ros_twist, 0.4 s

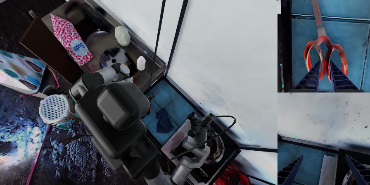R 437 -319 240, 79 21 -57, 25 -97 -1, 103. L 226 -6 23, 30 2 -95, 9 -100 0, 26. Camera 37 -144 1196, 20 22 -95, 75 -66 0

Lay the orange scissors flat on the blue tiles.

right_twist: {linear: {x: 0.000, y: 0.000, z: 0.000}, angular: {x: 0.00, y: 0.00, z: 0.00}}
right_gripper: {position: 0.103}
left_twist: {linear: {x: -0.002, y: 0.000, z: -0.014}, angular: {x: 0.00, y: 0.00, z: 0.00}}
left_gripper: {position: 0.000}
